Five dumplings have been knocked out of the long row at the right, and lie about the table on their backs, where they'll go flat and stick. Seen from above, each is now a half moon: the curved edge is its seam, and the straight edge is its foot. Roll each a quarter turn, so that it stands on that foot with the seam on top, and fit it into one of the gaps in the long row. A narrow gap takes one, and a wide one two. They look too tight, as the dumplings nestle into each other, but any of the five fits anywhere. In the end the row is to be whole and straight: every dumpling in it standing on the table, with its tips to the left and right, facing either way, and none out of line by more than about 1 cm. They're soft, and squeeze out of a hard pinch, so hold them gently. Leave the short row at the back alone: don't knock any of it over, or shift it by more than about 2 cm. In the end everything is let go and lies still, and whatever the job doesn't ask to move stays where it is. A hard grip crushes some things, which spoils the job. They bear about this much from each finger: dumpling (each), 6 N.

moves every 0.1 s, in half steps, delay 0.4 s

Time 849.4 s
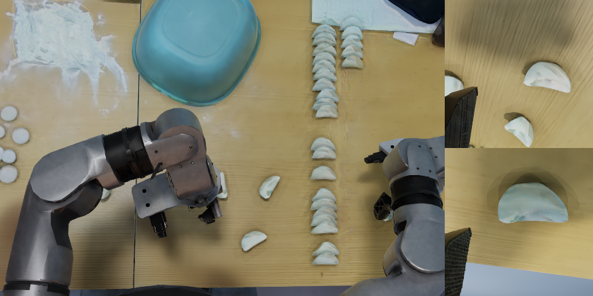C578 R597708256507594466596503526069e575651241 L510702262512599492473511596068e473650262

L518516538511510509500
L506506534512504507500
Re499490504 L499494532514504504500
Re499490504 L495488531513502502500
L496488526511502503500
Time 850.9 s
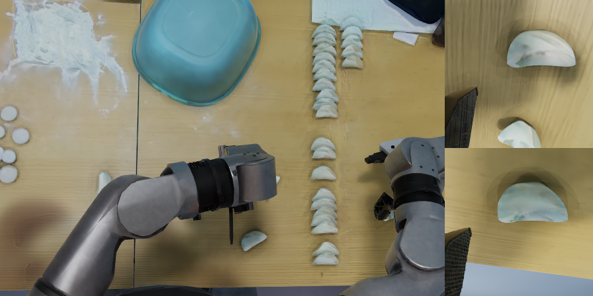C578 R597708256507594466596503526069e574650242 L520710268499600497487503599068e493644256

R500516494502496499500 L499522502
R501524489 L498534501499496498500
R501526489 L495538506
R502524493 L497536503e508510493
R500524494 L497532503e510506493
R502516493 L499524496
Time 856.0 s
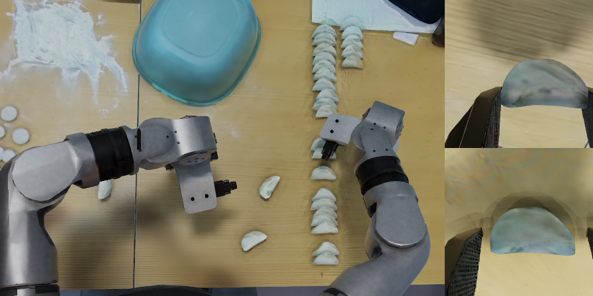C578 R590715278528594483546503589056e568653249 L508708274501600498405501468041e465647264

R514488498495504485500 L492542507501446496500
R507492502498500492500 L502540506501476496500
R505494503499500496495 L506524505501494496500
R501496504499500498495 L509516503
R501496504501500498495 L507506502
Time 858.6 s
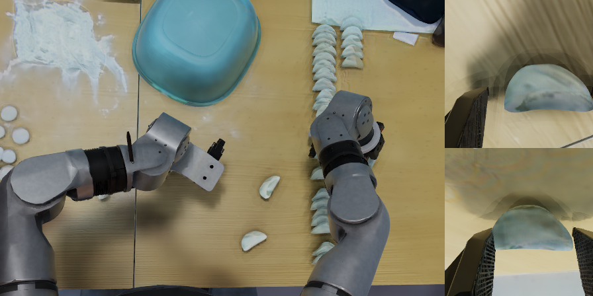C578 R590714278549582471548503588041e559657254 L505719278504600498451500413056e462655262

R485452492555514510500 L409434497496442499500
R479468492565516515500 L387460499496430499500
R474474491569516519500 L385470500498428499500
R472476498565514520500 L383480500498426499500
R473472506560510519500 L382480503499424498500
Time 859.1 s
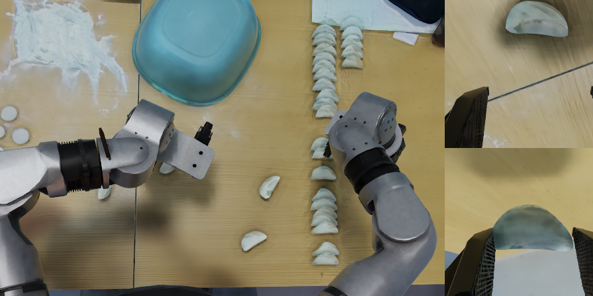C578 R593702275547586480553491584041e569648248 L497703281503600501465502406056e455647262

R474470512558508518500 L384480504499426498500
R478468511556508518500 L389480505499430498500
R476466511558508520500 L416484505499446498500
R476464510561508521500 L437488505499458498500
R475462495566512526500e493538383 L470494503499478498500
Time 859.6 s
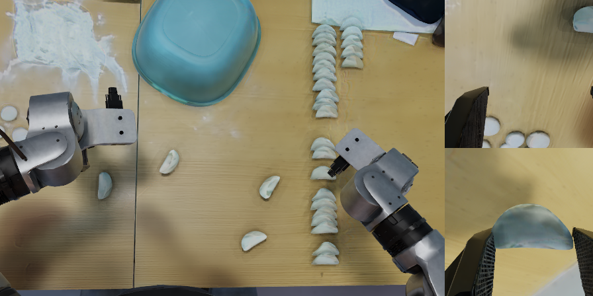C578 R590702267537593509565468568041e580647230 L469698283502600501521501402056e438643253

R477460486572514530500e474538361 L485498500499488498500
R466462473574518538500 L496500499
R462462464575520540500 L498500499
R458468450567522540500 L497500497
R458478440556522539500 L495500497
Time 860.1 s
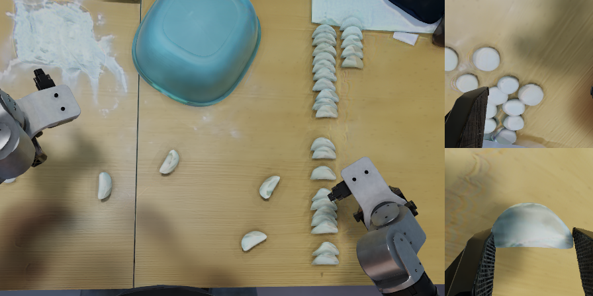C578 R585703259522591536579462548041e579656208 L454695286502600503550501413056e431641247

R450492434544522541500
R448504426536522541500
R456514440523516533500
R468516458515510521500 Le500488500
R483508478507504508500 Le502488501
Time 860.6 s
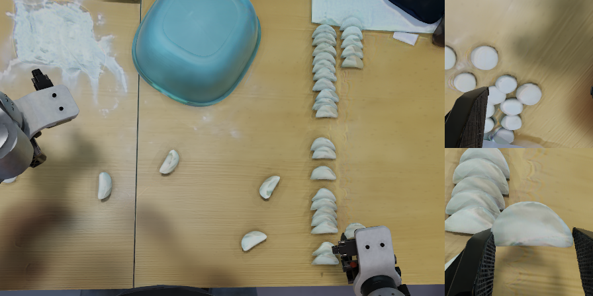C578 R575704246505571570597481512041e558662177 L453695285502600502551501414056e431641247

R491502486
R498494492e502484493 L499504498
R500494492e504484493
R501494491
R500492494
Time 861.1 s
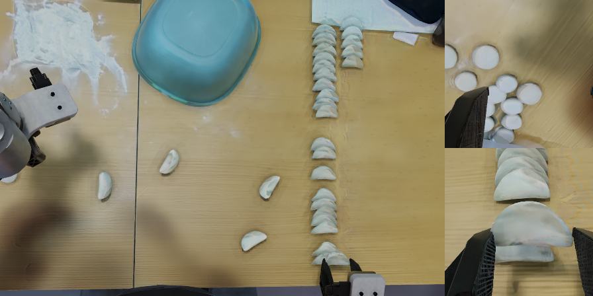C578 R568708236501561580600500499041e541661169 L453695285503600502552500414056e431640247

R501494496
R501494498
R502496499
hold
hold
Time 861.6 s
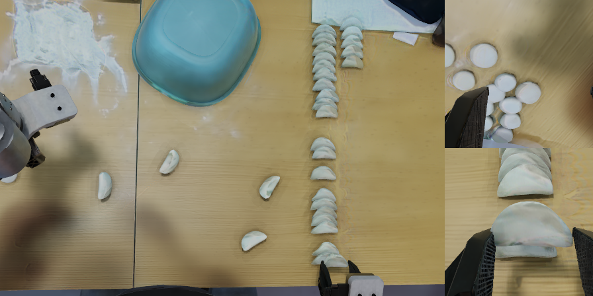C578 R567707235501561579600500500041e541660169 L453695285502600502552500414056e431640247

hold
hold
R500504519
R499508538
R497514551
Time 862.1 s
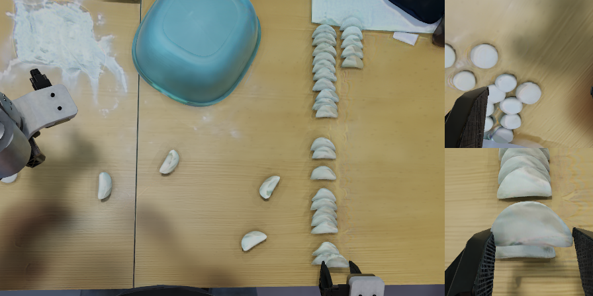C578 R568707235501561579600499499041e541660169 L453695285502600502552500414056e431640247

R495520552
R497524537
R496528522
R497526505
R498522499
R499516496
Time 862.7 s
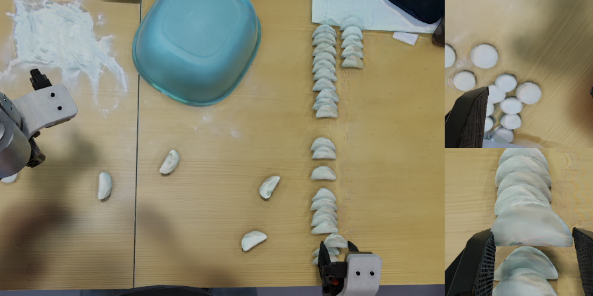C578 R568708244501560580600499500041e546664172 L453695285502600502552500414056e431640247

R498514494
R498514492
R496512493
R496514495
R495514497
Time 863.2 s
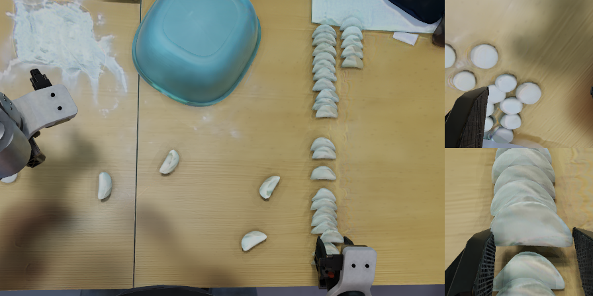C578 R568713245502561579600499498041e546667174 L453695285502600502552500414056e431640247

R496520499
R496520501
R495516504
R495510506
R497506505498498501517
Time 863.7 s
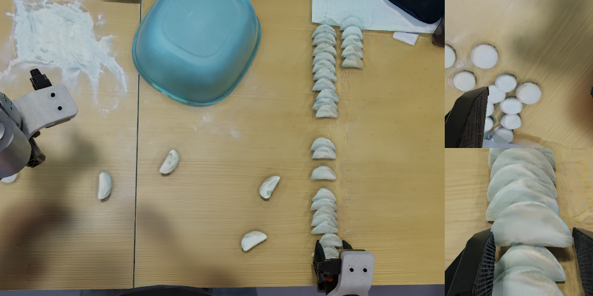C578 R568715244502561579600499498041e545667174 L453695285502600502552500414056e431640247

R497504503498498501517
R497504503498498501511
R497502503
R497500503
hold
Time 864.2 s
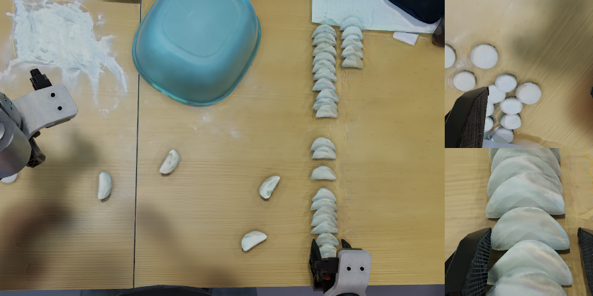C578 R568717244501561579600499499051e545668175 L453695285502600502552500414056e431640247

hold
R499482502
R499464502
R484428509502492501500
R469404516505486503500
R426414538507464504500
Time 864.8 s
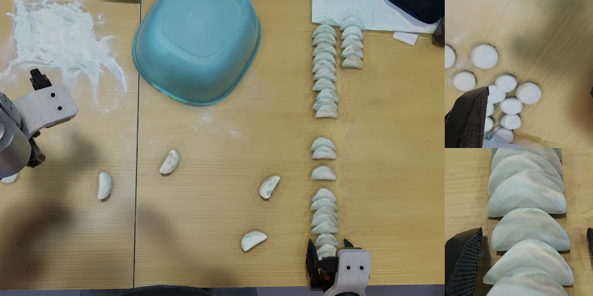C578 R568717244501562579600499499057e546668175 L453695285502600502552500414056e431640247

R391436553511450507500
R368468561511438507511
R361486559509436510511
R363500557507436508507
R365508552505436509500
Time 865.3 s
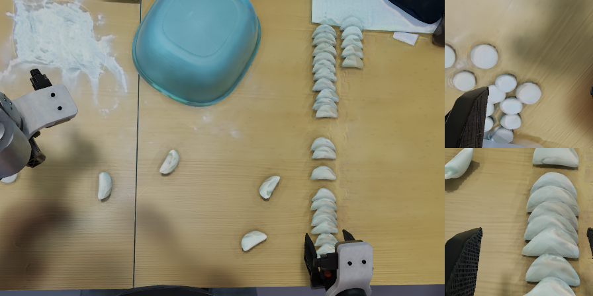C578 R560702249490559580599499514057e550665174 L453695285502600502552500414056e431640247

R369516549504438507500e547546617
R372524546502438506500e529540627
R375532543502440506500
R383538540502444506500
R413542525499458504500
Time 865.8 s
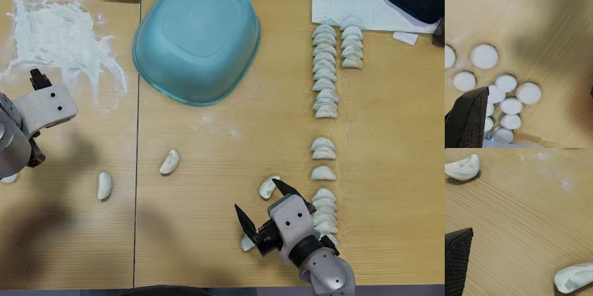C578 R532698264448550570580500560067e562674191 L453695285502600502552500414056e431640247

R441540514499472502500
R472526504500486500500
R487508504502494501500
R495496504
R495494506
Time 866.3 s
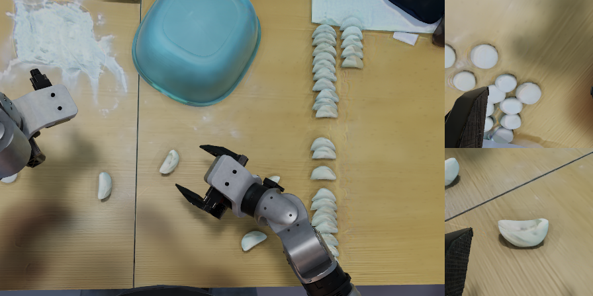C578 R509704274424545546551500586068e564681215 L453695285502600502552500414056e431640247

R495494506
R495494506
R497494503
R497496503
R499496502
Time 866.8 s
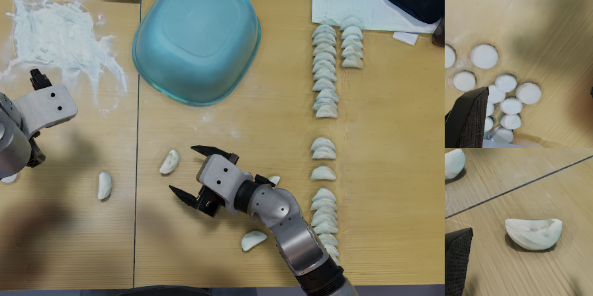C578 R507707275422545543548500588068e563682217 L453695285502600502552500414056e431640247

hold
hold
hold
R493512504
R486526509
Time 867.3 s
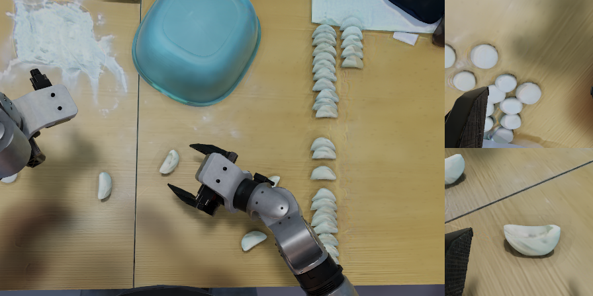C578 R506706275421545543548499588068e562682217 L453695285502600502552500414056e431640247

R479540513
R477546513
R477544513
R480540510
R487528506
R492516502
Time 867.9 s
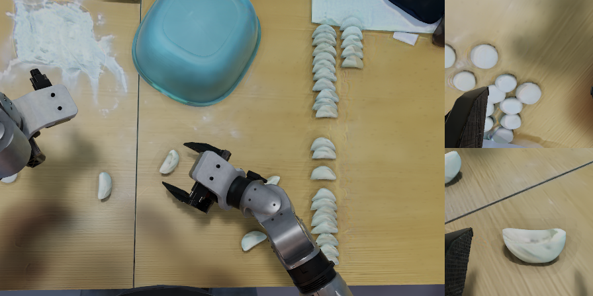C578 R504710277421544542547500588068e560683219 L453695285502600502552500414056e431640247

R496506499500500500495
R496502499500500500495
R498500501500500500495
R498502501500498500495
R498500501500498500495
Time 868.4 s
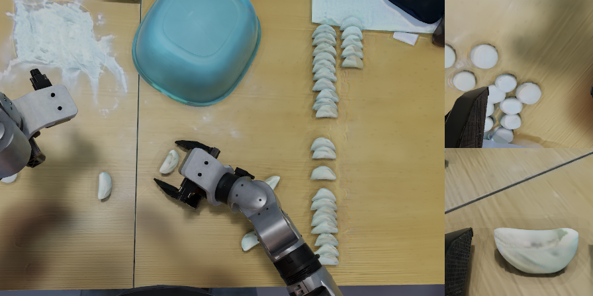C578 R501717278421545542547500588067e556685221 L453695285502600502552500414056e431640247

R498500499500500500495
R498500499500500500495
R499498498500500500495
R499502498500500500495
R500500500500500500495
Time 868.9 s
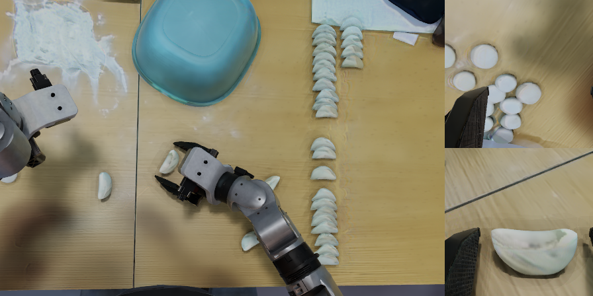C578 R500717279421545543547500588059e556685221 L453695285502600502552500414056e431640247

R502502499500500500495
R502502499500500500495
R502502499500500500495
R500500500500500500495
R500500500500500500495
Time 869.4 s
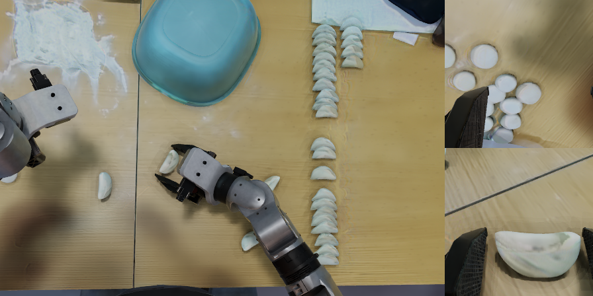C578 R500717279421545542547500588051e556685221 L453695285502600502552500414056e431640247

R500500500500500500495
R500500500500500500495
R500500500500500500495
R500500500500500500495
hold
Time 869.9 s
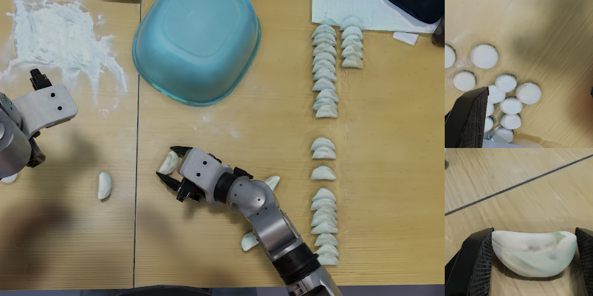C578 R500717279421544542547500588043e556685221 L453695285502600502552500414056e431640247

R500482500500500500509
R500464500
R518432497507490489500
R534410494512478479500
R565420486525456459500
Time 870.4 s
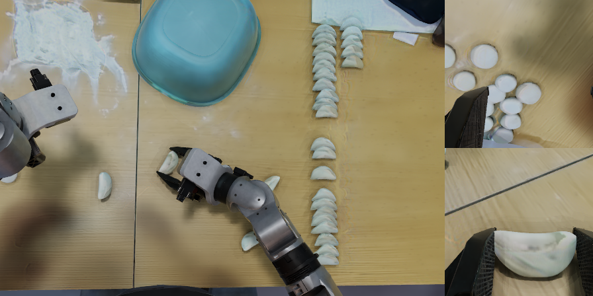C578 R500717278421545542547500588041e557684221 L453695285502600502552500414056e431640247

R581440479534442446500
R598470478539434436500
R597478481543430435500
R600488484543428435500
R602494485542428433500
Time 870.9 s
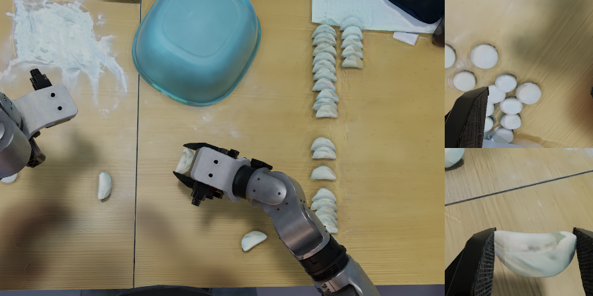C578 R509704277424556533529484594041e566677225 L453695285502600502552500414056e431640247

R605496487544428432500
R607498488544428432500
R610502489544428432500
R608504492546428431500
R607506494544430432500
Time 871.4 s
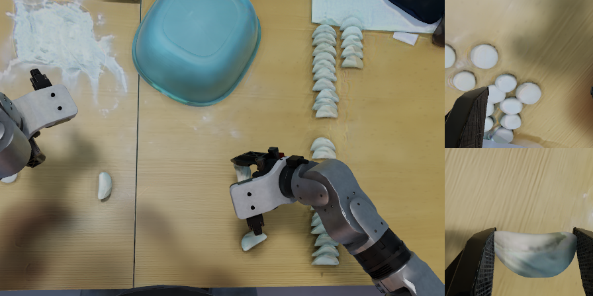C578 R531700273446582517463458583041e579658225 L453695285502600502552500414056e431640247

R602508498545432434500e503444468
R591510503542436441500e501458468
R587512511542442445500
R564506524537456457500
R543506531529470470500
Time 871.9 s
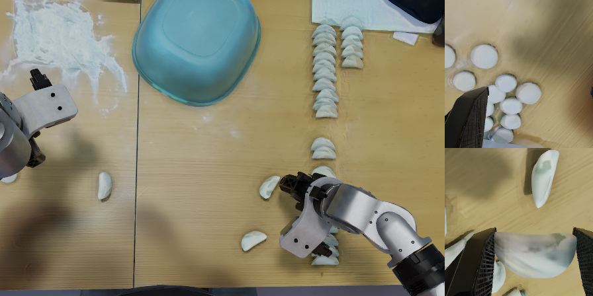C578 R554702268481595524411473537041e583643220 L453695285502600502552500414056e431640247

R521498529519486486500
R516500512508496491500
R515498508505500494500
R511496509
R511496507
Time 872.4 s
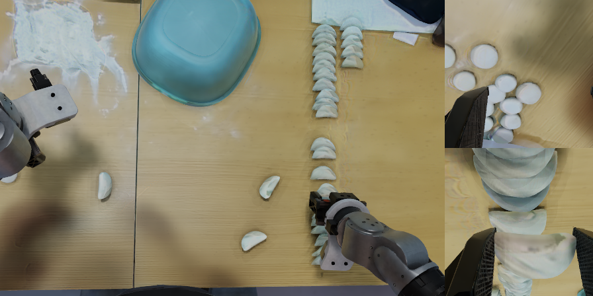C578 R566706266499592540400498501041e583639214 L453695285502600502552500414056e431640247

R509496508
R509496508
R506496506
R503498503
hold
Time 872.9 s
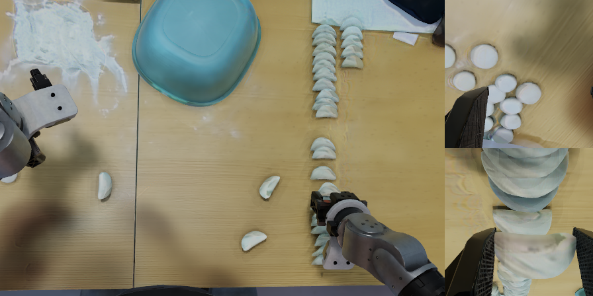C578 R567707267500591542400500500041e583640214 L453695285502600502552500414056e431640247

hold
hold
hold
R502506512
R501510523
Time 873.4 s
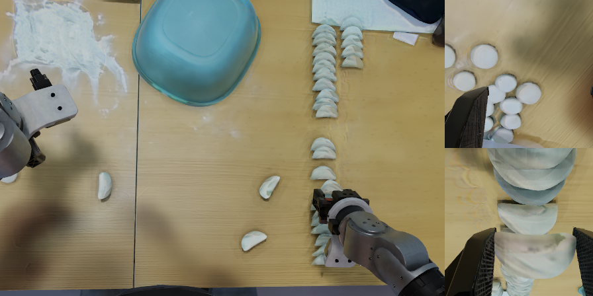C578 R567706268501590543400501500041e583640214 L453695285502600502552500414056e431640247

R503524518
R505536503492502500500
R506534494494502500500
R503524491
R502518487
R498514488
R499512490
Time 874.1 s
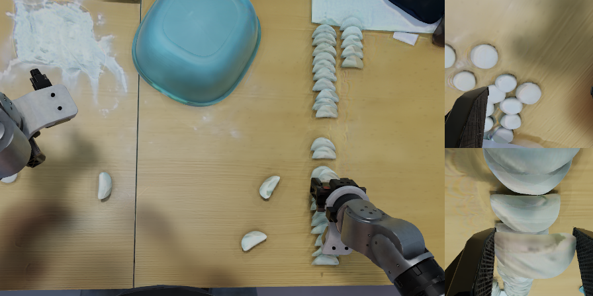C578 R567709272500590544400500500041e583646216 L453695285502600502552500414056e431640247

R495510491
R494512494
R494514494
R496514495
R499512498
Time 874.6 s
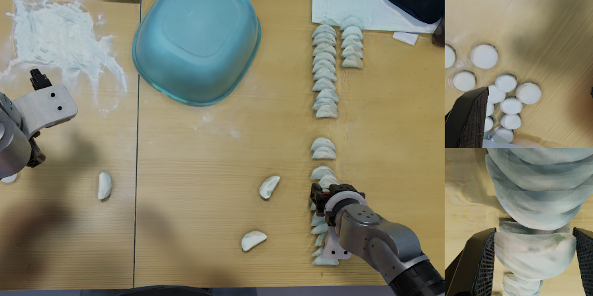C578 R568713270502590543400501501041e583648215 L453695285502600502552500414056e431640247

R499508502
R497504505
R496502501498498501517
R496502499498498501517
R495502497498500501510
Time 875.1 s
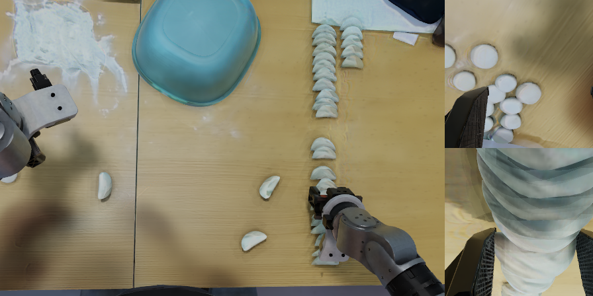C578 R568715269501590543400501501041e583650214 L453695285502600502552500414056e431640247

R498502499
R495500497
R498500499
hold
hold
